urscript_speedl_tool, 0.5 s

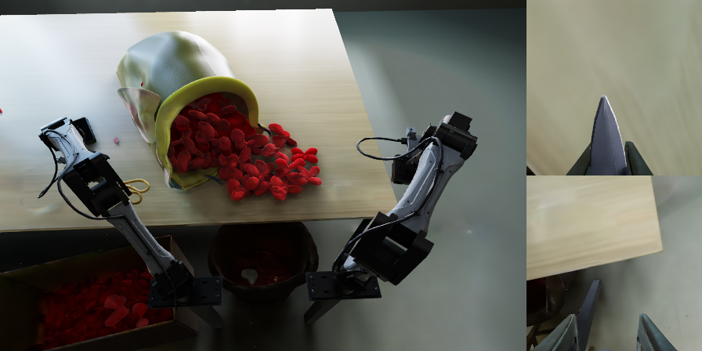R 375 653 421, 4 95 30, 99 0 -15, 38. L -533 816 517, 1 100 0, 34 0 94, 17. Camera 898, 0 83 55, 100 0 0

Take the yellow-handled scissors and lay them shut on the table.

speedl(in_tool([0.001, 0.000, 0.000, 0.00, 0.01, 0.00]), a=5) # right
rq_move(157) # right
speedl(in_tool([0.069, -0.006, 0.096, -0.01, -0.01, -0.02]), a=5) # left
rq_move(255) # left
